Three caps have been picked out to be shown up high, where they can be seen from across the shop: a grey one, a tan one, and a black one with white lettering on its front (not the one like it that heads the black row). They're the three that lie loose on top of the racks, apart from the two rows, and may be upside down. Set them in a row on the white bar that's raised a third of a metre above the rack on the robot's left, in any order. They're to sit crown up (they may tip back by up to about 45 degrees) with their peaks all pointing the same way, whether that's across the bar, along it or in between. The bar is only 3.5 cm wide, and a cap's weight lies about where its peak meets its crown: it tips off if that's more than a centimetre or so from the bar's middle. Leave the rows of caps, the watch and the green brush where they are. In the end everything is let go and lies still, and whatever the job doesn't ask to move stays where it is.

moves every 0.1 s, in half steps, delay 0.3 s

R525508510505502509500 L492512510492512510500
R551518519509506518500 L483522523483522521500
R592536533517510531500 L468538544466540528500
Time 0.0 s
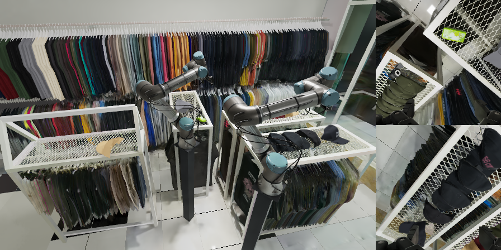C532 R698633507530588537425498566087 L539633641531587538424499564088

R624552545522514542500 L455552564453554531500
R649572553524518551491 L437560588441564518490
R666588557526522559491 L421564606433570504490
R673606557527524561481 L401568624434570478482
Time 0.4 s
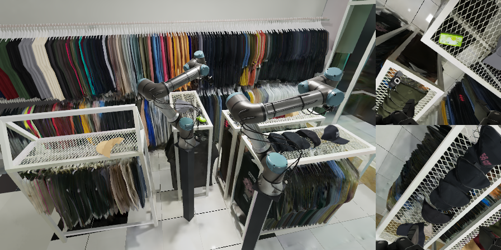C532 R705636510523589540427489567087 L537637644526593527431498573088

R677620556527526563481 L386570636437568457482
R674632555527526561480 L371582636450562437483
R671638551525526562481 L358592634460556422484
R675638548525526555481 L351612615476550409484
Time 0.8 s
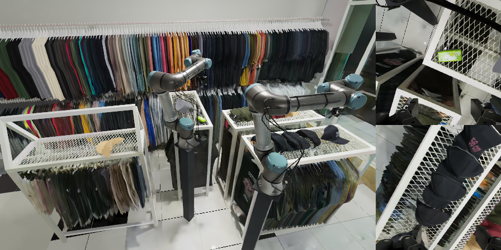C532 R725647517506587548439465571078 L528645657527596492456520587078

R678634547524524551482 L346626596488544402484
R686624545524522543480 L344640573503536398484
R694614543526520536481 L343648557515526394485
R701604539526518528480 L340652545532514394489
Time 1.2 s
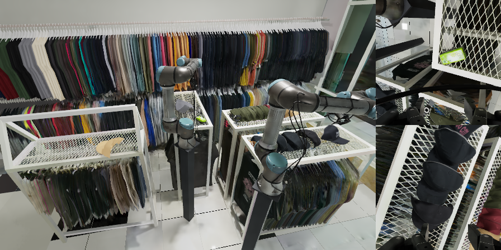C532 R743661523492582557455446572060 L513655670547583469484543589062

R704598536527516524481 L338654535542502393490
R703600532526514518484 L332656529554488401500
R703602530527514516485 L328656524563476404500
R697612525526514514493 L334648516565466418500
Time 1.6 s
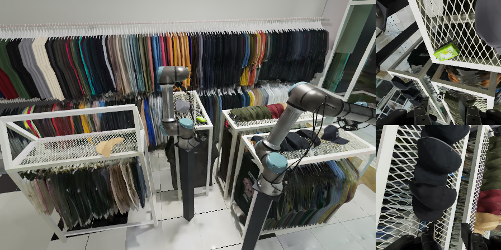C532 R766675528484573566471433568042 L495673678573557463515540591047

R695620524526514514494 L344638511564460431500
R686632520528514513500 L367618505556460448500
R676640517528514513500 L388600501548462462500
R657640514526514512500 L423570498533472477500
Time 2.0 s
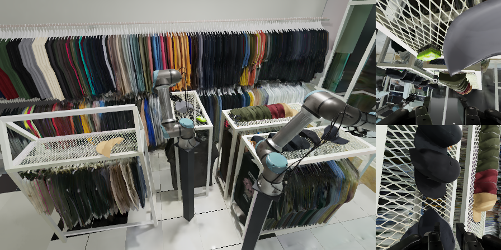C532 R793688532484563576481423561026 L473693681595526482517506598044

R637638511523514510500 L452544498521482486500
R612622507519512509500 L473524499511490493500
R590606503517510508500 L485512500505494497500
R560574500512506505500 L494506500
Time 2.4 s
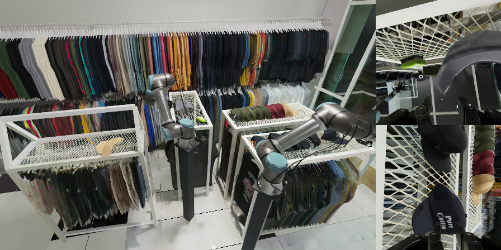C532 R812703534485555582488416553026 L461703682599514498504487599044

R537548500507504504500 L496504499
R520528499
R510514499
R506508498
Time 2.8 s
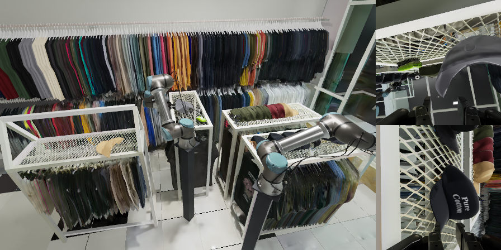C532 R823715535487548587492412548026 L459705681599512502500484599044

R504504499
hold
hold
hold
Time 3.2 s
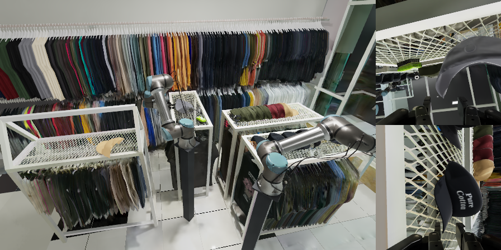C532 R825718535487547587493412547026 L458705681599512503499483599044

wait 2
R493514514 L524498498499500502500
R487530528 L547498498498498507500
R481544546 L575498494497494511500
R477552562 L594496495495492514500
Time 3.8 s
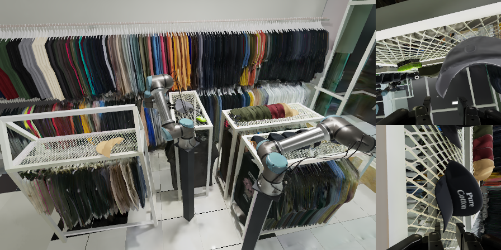C532 R825718535487547587494412546026 L459706681599512503499484599044

R478544570 L603500497495494512500
R480534574 L605504499496496509500
R482524571 L593506500
R485516566 L581508501
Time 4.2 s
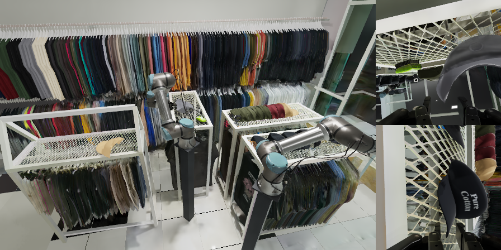C532 R824722539487547587494412547026 L466706681599516504498485599044

R487510557 L556506501
R490508548 L537502500
R493506535 L521500501
R494504522 L511498501
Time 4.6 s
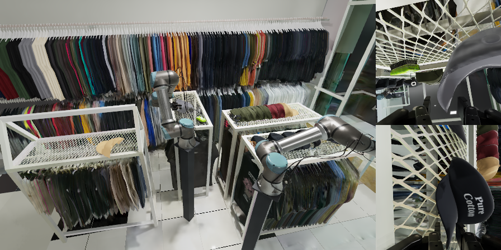C532 R822725547487547587494412547026 L477707681598519505498487599044

R495502514 L504498501
R496500509
R498500507
R497500505
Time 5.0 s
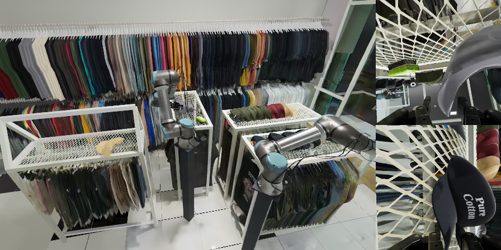C532 R821726552487547587494412547026 L481707681598519505498487599044

R497500505
hold
hold
hold
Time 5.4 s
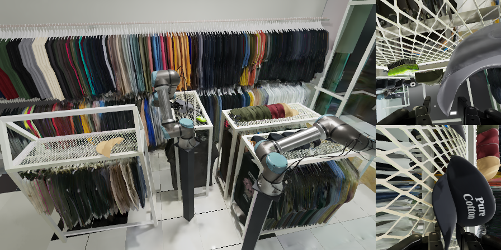C532 R821726552487547587494412547026 L481707681598519505498487599044

hold
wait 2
R501500498499498498474 L507502502500500500460
R501500498499498498474 L514502505500500500460
R501500498499498498474 L514502505500500500460
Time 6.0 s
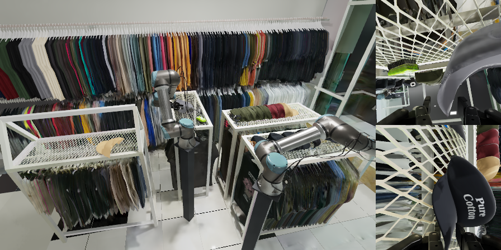C532 R821726553487547587494412546026 L481707681598519505498487599044

L512502505
R501502498500500500485 L507502502500500500470
R500502500500500500485 L504500501500500500484
R500486500500500500485 L504502499500500500491
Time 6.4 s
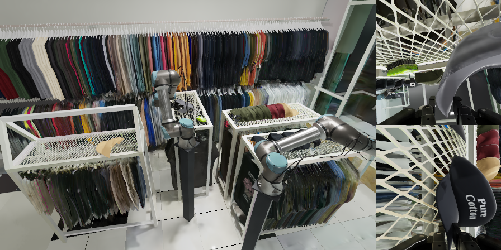C532 R821726553487547587493412546016 L482707681598519505498487599023

R500468500 L504502499499500498492
R500438500 L502480499499500498492
R500408500 L502458499
R502376499 L500416500
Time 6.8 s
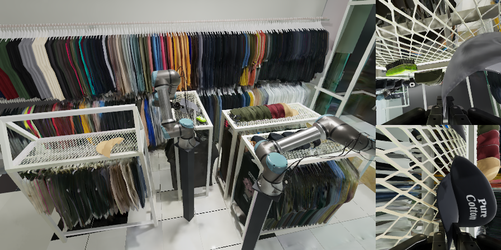C532 R821726553486547587493412546015 L483707681598519505497486599008

R500354500500502500487 L499382502
R500334500500502500489 L476352496494506510493
R500324500500502500490 L453334488487514520493
R500324500500500500492 L403358470474524540493
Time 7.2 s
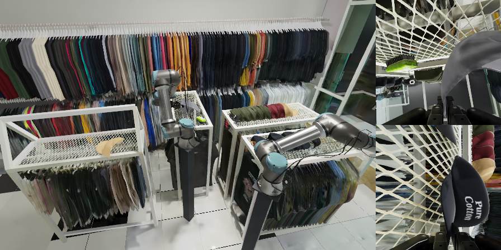C532 R821715553486547587493412547010 L483701681598518505497487599008

R500328500502500499493 L358388456461530556493
R500348500502500499493 L319420445455530570493
R498366501502500499493 L295442439450528578493
R498402501 L280452437452522581493
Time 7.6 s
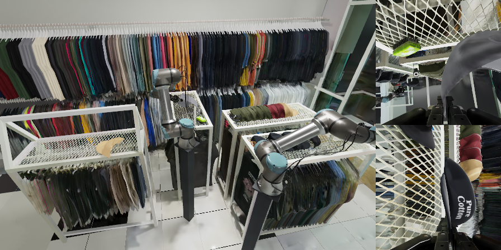C532 R821698553486547587493412547007 L478685680597526498504492600008

R498434501 L274460437454518583493
R500460500 L272458437458512582493
R500476500 L272456437460508581493
R500484500 L275454432462504581493
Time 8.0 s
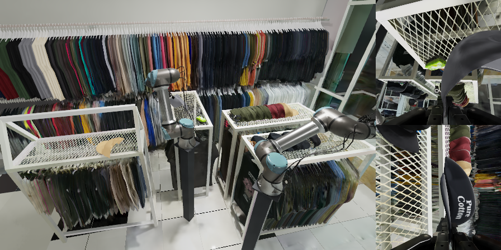C532 R821683553486547587493412546007 L456677673583551479515515598008

R500494500 L276452430463500578493
L279454419463500576493
R500504500 L282458412462498574493
R500506500 L285462403459498571493
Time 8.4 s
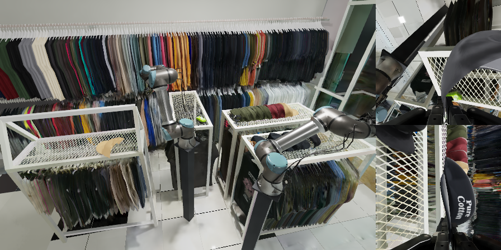C532 R820678553486547587493412546007 L429672666561571465511536593008

R500508500 L287466394459500569493
R500506500 L290466389458500567493
R500506500 L293464386456502566493
L295458385458502565493
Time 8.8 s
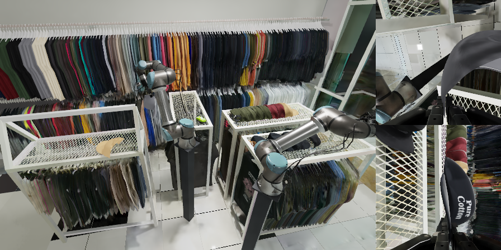C532 R821678553487547587493411546007 L400666654534580451495554584008

L295454385457504563493
L296446389458506565493
L297438391459506565493
L298430395459508565493
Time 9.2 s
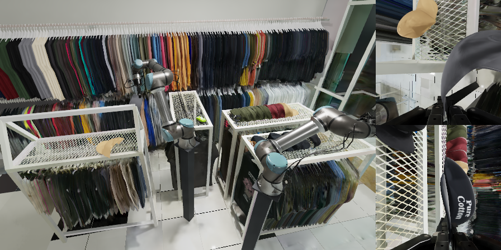C532 R821678553487547587493411546007 L378663642514577438481563575008

L299422399462510566493
L300418403464508568493
L301414407469508568493
L300416405474502573493
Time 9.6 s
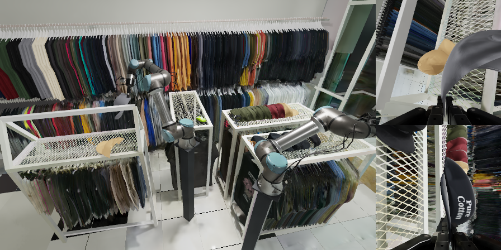C532 R821679553487547587493412546007 L354656629493566425465568564008

L302418402481496576493
L313434389493482581493
L324448378504472584493
L348464375511466580493
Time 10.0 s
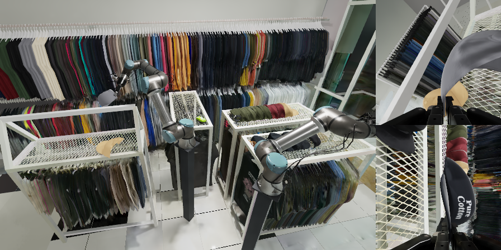C532 R820679553486547587493412546007 L330646618473551418448564556007

L369476376516464574493
L396484389515466562493
L416490405514470552493
L444494432510480537493
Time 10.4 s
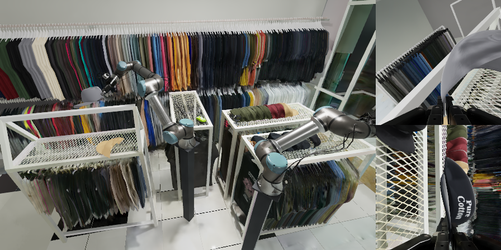C532 R821679553486547587493412546007 L309639604466540415424542550007

L465498456506488523493
L481500474504494514493
L488500485502496506493
L494502491
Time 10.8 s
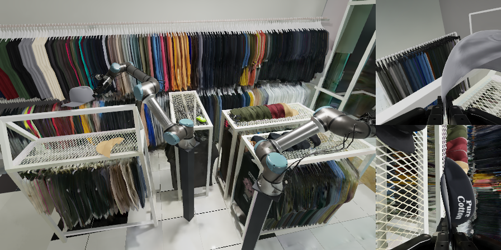C532 R821679553486547587493412546007 L298637593468538413411521542007

L496502493
L497502497
hold
hold
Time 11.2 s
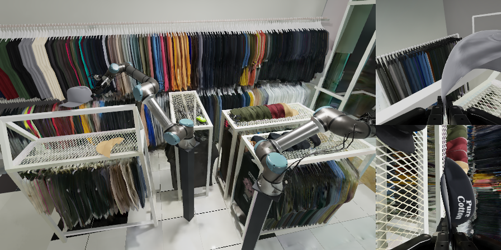C532 R821679553486547587493412546007 L296637591468537413410517540007

hold
hold
hold
L487500481
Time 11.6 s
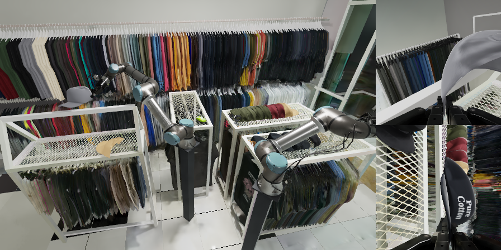C532 R821679553487547587493412546007 L296637590469537413410517539007

L473502460498500501493
L453502434498498499493
L440504415496498499493
L433504406496496499493
L431506407496496499493
L443512420
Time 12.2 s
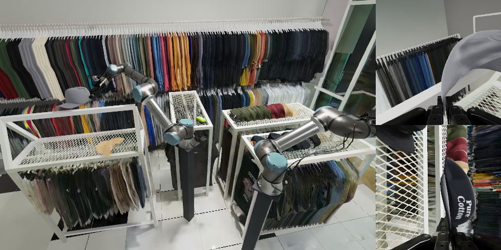C532 R821679553487547587493412546007 L293638586469537412410517539007

L453518434
L470522456
L480526472
L490524484498500499520
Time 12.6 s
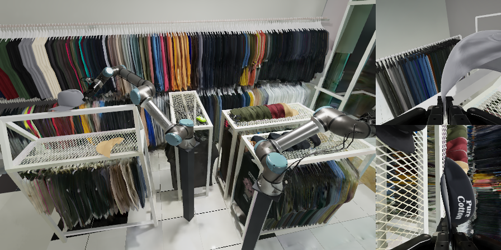C532 R821679553487547587493412546007 L285639575471535411409518537007

L496518493498500501520
L499508496498500501520
L499502498500500500520
L499498498500500500509
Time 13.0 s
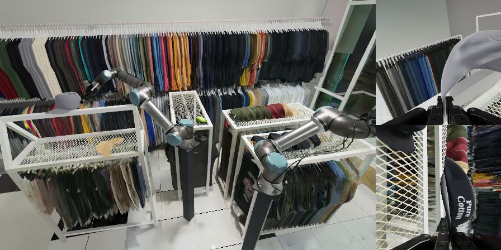C532 R821679553487547587493412546007 L282642572471535411409519537007

hold
hold
hold
hold
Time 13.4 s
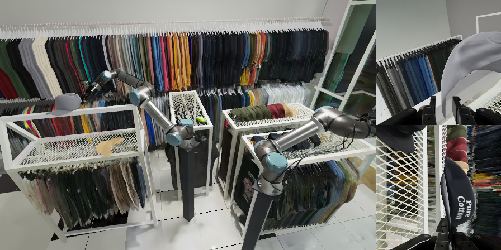C532 R821679553487547587493412546007 L282643571471535411409519537027

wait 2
R476498513499494498494 L510500522
R455498525501488498494 L519500547
R413494544503478495494 L548492564508494508500
R377492560505468495494 L572484576514486515500
R341488572507460494494 L600472562526476526500
R314484579509454494494 L618460547534468534500
R295480578511452493494 L633450532538462540500
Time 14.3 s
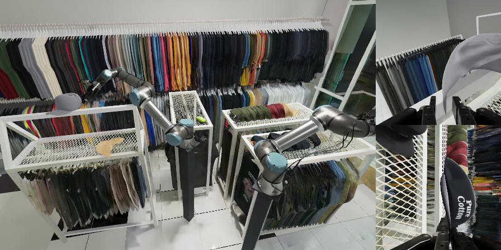C532 R816678555483546587490411545007 L285642575472535411409518536027

R284478575513450494494 L643448522540458541500
R278474568515450494493 L647450516540454541500
R275470563517450495493 L651450513540452541500
R273466555520452497494 L653452513538452540500
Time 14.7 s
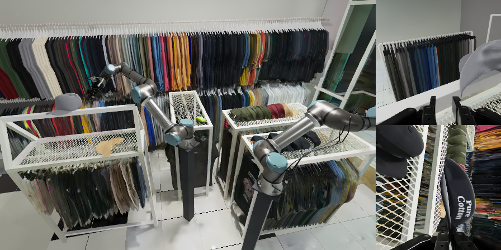C532 R792676565467544584479410539007 L300637581478545413403499524027

R270464547522452496494 L655456512535450538500
R268460540524454498494 L654458510535450536500
R269458533525456500494 L656460510532448535500
R268454530525456501493 L655462508532448533500
